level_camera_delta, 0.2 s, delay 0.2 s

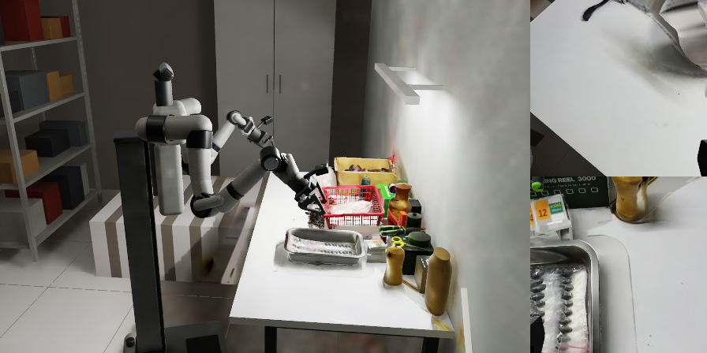R 185 618 1413, 72 68 -11, -16 0 -99, 89. L 16 636 2166, 63 67 40, 53 0 -85, 89. Base. Camera 866, 0 34 94, 100 0 0

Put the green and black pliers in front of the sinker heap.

L500500500500500500499 B518491511
